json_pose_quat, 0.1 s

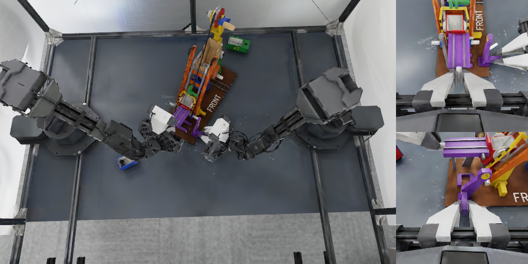R -36 -22 36, 45 74 -50, 85 -53 -2, 10. L -28 89 93, 58 -37 -72, -54 -84 0, 11. Camera -319 -13 968, 30 1 -95, -2 -100 -1
{"right": {"position": [-0.036, -0.022, 0.036], "rotation": [0.249, -0.760, -0.414, -0.435], "gripper": 0.010}, "left": {"position": [-0.028, 0.089, 0.093], "rotation": [0.103, 0.892, -0.259, 0.357], "gripper": 0.011}}

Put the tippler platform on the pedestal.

{"right": {"position": [-0.036, -0.023, 0.035], "rotation": [0.248, -0.760, -0.414, -0.435], "gripper": 0.000}, "left": {"position": [-0.025, 0.093, 0.094], "rotation": [0.102, 0.892, -0.256, 0.358], "gripper": 0.000}}
